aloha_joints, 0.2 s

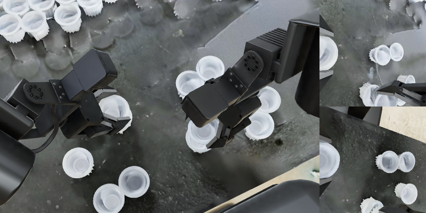R joints -36 -64 53 -143 -12 54 64, 282 -123 102, -10 46 -88, 98 20 -1, 53. L joints -47 40 -58 -123 26 63 -44, 386 8 105, 3 -61 -79, -100 -4 0, 53. Camera 162 21 753, 28 -13 -95, -42 -91 0
[-0.827, 0.703, -1.015, -2.143, 0.453, 1.095, -0.767, 0.50, -0.620, -1.110, 0.924, -2.494, -0.204, 0.944, 1.111, 0.50]

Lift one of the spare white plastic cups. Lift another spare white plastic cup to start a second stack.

[-0.817, 0.689, -1.024, -2.127, 0.443, 1.083, -0.757, 0.40, -0.615, -1.091, 0.946, -2.498, -0.186, 0.955, 1.098, 0.40]
